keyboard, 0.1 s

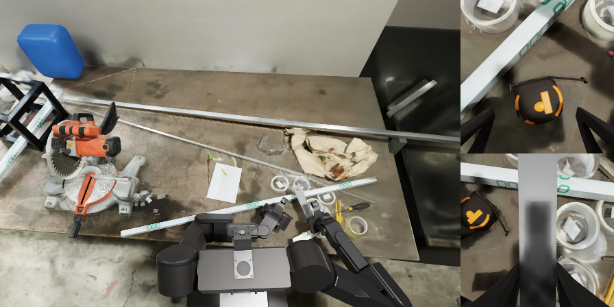R 374 1282 411, -18 85 50, 93 -2 36, 38. L 220 1320 442, 30 85 43, 82 0 -58, 92. Camera 1385, 0 86 52, 100 1 0

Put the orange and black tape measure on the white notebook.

R> a1 x38 L> d2 f7 w3 q1 x1
